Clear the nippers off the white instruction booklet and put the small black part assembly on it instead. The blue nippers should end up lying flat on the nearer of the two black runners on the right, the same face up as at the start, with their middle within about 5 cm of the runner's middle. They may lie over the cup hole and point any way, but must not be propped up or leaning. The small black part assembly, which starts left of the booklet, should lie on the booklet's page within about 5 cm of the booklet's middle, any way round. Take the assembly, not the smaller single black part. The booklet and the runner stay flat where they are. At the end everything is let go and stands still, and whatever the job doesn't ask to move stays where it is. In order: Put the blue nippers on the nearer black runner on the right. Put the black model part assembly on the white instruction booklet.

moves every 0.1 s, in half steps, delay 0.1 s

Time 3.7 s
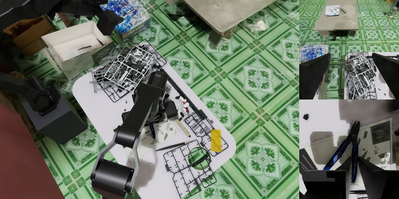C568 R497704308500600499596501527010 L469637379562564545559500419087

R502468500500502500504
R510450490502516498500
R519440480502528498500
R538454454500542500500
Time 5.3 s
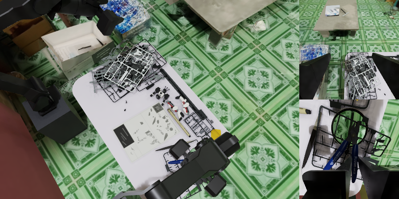C568 R532700265500600498569499428010 L469637379562564545559500419087

R500514500
R500504500
hold
hold
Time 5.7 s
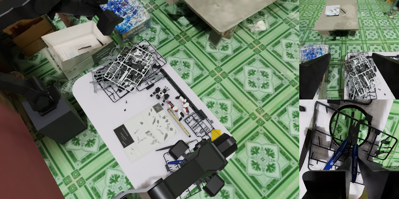C568 R532702266500600498569499428010 L469637379562564545559500419087

hold
R500502500500500500516
R500502500500500500516
R500500500500500500510
hold
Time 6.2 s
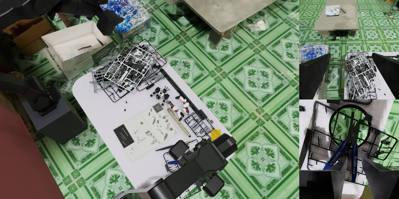C568 R532702266500600498569499428026 L469637379562564545559500419087

R502486500
R502474502
R502454500
R501440496
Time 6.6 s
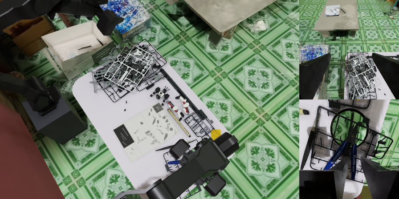C568 R533697266500600499569499428025 L469637379562564545559500419087

R506428491
R510426486
R510438486
R508454488
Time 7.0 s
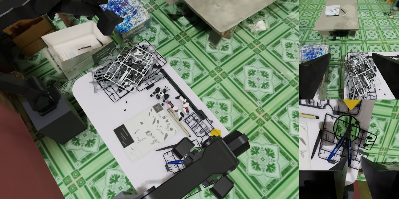C568 R534683263500600498569499427025 L469637379562564545559500419087

R505478495
R502492498
hold
hold
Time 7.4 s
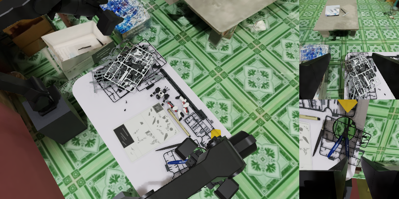C568 R535681263500600498569499427025 L469637379562564545559500419087

L501510485501512506494
L503520473505524513494
L506532454508536519491
L506540446508540523493
L508550433509548527487
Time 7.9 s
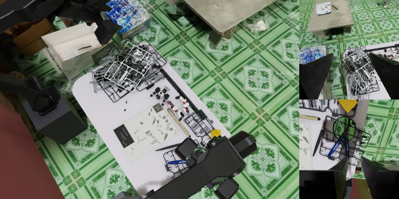C568 R535681263500600498569499427025 L469643372563569534540509409069

L508556425510552529492
L507558421510556531485
L507560421511560535492
L507560421511564537484
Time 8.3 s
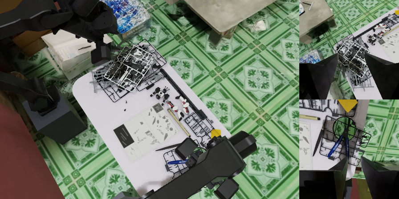C568 R535681263500600498569499427025 L471654357557580516499520402045

L507558421511566537493
L506558424511564535482
L506560424513564536493
L505566432513564536491
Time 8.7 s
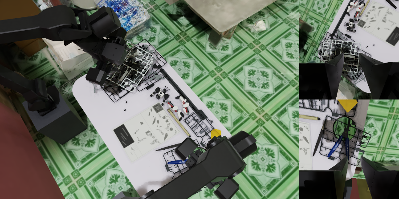C568 R535681263500600498569499427025 L472666341539592500451520415019

L505570438513562534500
L503578453510558533500
L503580463510556531500
L498574480510550529500
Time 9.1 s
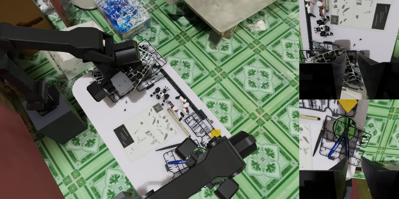C568 R535681263500600498569499427025 L473681331515599496418510444022

L498564490509546525500
L498548498506538521500
L498536500505530517500
L500516500504516509500
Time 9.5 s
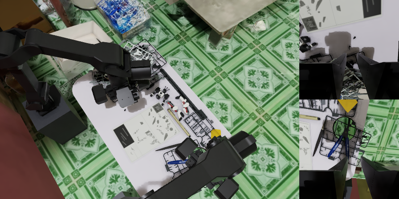C568 R535681263500600498569499427025 L473691329499600498405499470022

L500506500501506504500
hold
hold
hold
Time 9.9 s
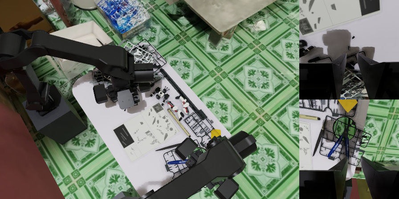C568 R535681263500600498569499427025 L473692329498600499404497472022

hold
L500512500
L502522502
L502534502502500500500
L504538499
L504538499502502498500
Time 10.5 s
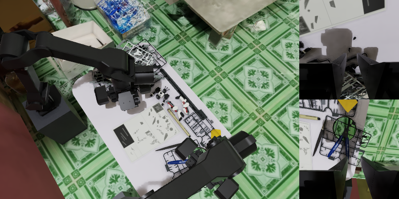C568 R535681263500600498569499427025 L474698329498600499404498472022

L502536500
L500528500
L500522500
L500514500
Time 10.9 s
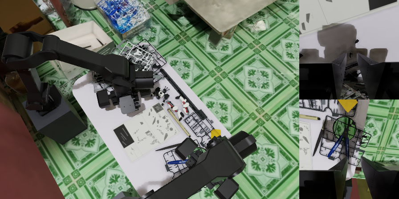C568 R535681263500600498569499427025 L474703329499600499404499473022

L500508500
L500504500500500500494
L500502500500500500494
L498502500500500500490
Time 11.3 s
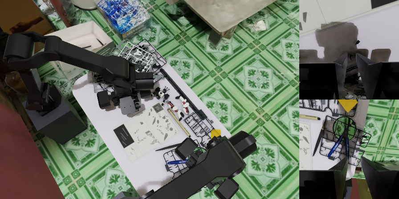C568 R535681263500600498569499427025 L474704329499600499404499473014

L498500500500500500492
L500500500500500500495
hold
hold
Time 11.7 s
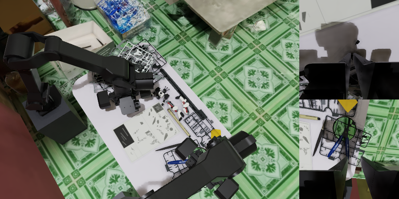C568 R535681263500600498569499427025 L474705329499600499404499473004

hold
L500486500500500500504
L500468498
L512452486
L519446474
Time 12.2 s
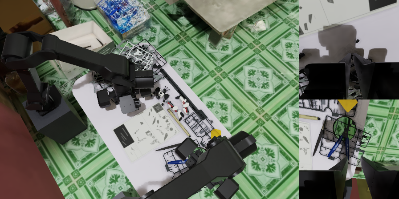C568 R535681263500600498569499427025 L474699328499600499404499473004

L539462446
L553480427
L559494413
L561500415
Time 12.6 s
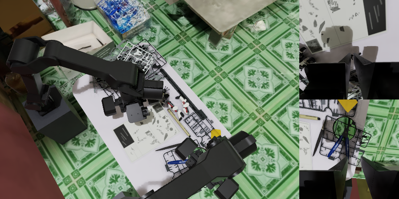C568 R535681263500600498569499427025 L484694315499600500404499473004

L552516429
L540530444
L523538469
L512538486
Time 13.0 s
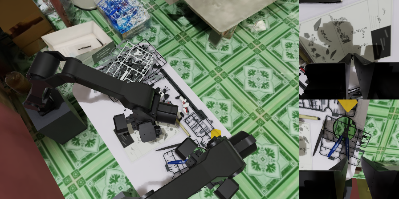C568 R535681263500600498569499427025 L492700303499600500404499473004

L502528498
L500516500
L500504500
hold
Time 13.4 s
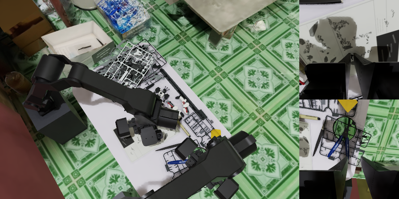C568 R535681263500600498569499427025 L492703303499600500404499473004

hold
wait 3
L500500500500500500519
L498500500500500500518
L498500500500500500512
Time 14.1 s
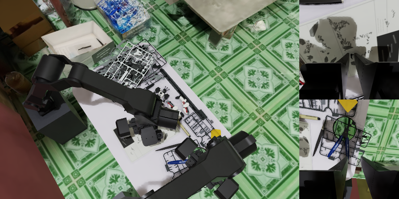C568 R535681263500600498569499427025 L492703303499600500404499473025

hold
L500486500
L500476500
L500452502
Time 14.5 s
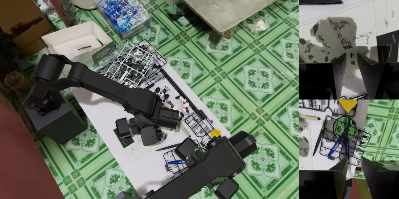C568 R535681263500600498569499427025 L492701303499600500404499473022

L496440501
L493428505
L486426511
L486438511
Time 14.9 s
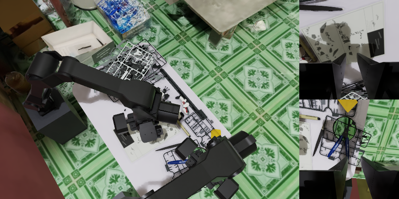C568 R535681263500600498569499427025 L491688304499600500404499473022

L487454509
L493478505
L498494502
hold
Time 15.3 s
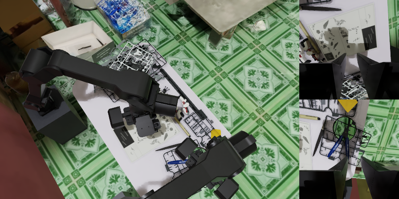C568 R535681263500600498569499427025 L489682306499600500404499473022

hold
hold
hold
hold
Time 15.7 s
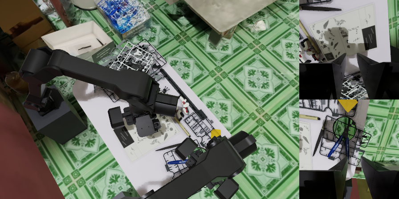C568 R535681263500600498569499427025 L489682305499600500404499473022

hold
hold
hold
hold
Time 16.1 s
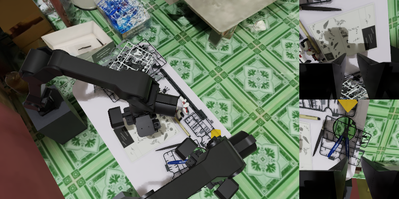C568 R535681263500600498569499427025 L489682305499600500404499473022

hold
hold
hold
hold
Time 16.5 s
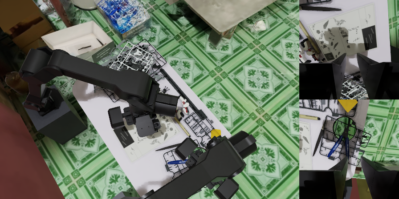C568 R535681263500600498569499427025 L489682305499600500404499473022

done
